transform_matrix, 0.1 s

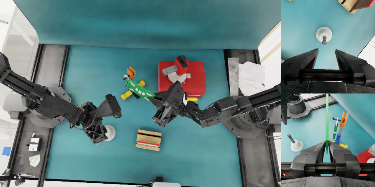R -10 -19 273, 45 76 -47, 87 -49 3, 5. L -111 175 196, 3 -17 -99, -87 -49 6, 35. Camera -254 9 988, 34 2 -94, 5 -100 0
right matrix: 0.209 0.870 0.447 -0.010 0.418 -0.493 0.763 -0.019 0.884 0.027 -0.466 0.273; gripper: 0.005
left matrix: 0.496 -0.868 0.026 -0.111 -0.854 -0.493 -0.166 0.175 0.157 0.060 -0.986 0.196; gripper: 0.035

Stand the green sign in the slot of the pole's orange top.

right matrix: 0.327 0.773 0.544 0.041 0.402 -0.634 0.660 0.010 0.855 0.003 -0.518 0.322; gripper: 0.000
left matrix: 0.495 -0.868 0.043 -0.113 -0.864 -0.496 -0.088 0.182 0.098 0.007 -0.995 0.157; gripper: 0.034
